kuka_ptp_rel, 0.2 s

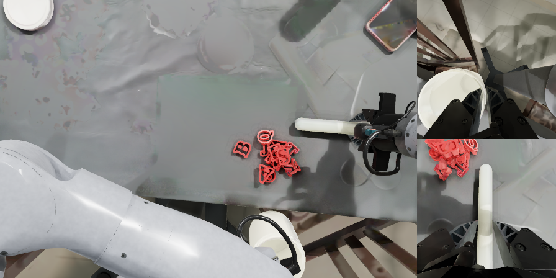R joints -7 -15 -33 -80 24 -8 50, 328 -383 27, 1 33 -95, 100 -3 0, 26. L joints 5 -106 16 -100 -33 41 -54, 65 -189 137, -31 -9 -95, -41 91 5, 5. Camera 366 -124 819, -9 4 -99, 4 -100 -5

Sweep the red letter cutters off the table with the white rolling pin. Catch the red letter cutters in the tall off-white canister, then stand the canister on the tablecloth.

R: PTP_REL {A1 0.19, A2 0.03, A3 0.11, A4 0.03, A5 -0.09, A6 -0.04, A7 0.09}
R: GRIP(0.0)
L: PTP_REL {A1 5.23, A2 -1.92, A3 6.78, A4 5.05, A5 2.71, A6 -3.74, A7 3.32}
L: GRIP(0.0)
